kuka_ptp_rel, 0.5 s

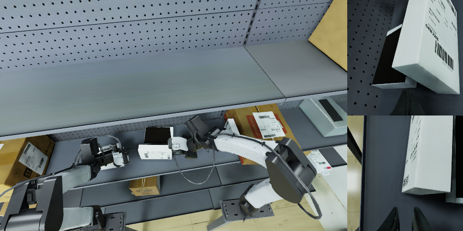R joints 36 87 52 -25 -26 -51, 245 -43 98, 12 62 -78, 99 2 16, 15. L joints 1 80 22 17 56 80, 285 176 94, 44 -82 -36, -75 -11 -66, 0. Camera -96 -7 807, 62 -4 -78, -10 -99 -2

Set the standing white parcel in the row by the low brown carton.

R: PTP_REL {A1 -1.29, A2 2.74, A3 3.34, A4 -2.19, A5 -1.91, A6 7.34}
R: GRIP(68.8)
L: PTP_REL {A1 -0.13, A2 -0.03, A3 -0.17, A4 -0.15, A5 -0.11, A6 -0.12}
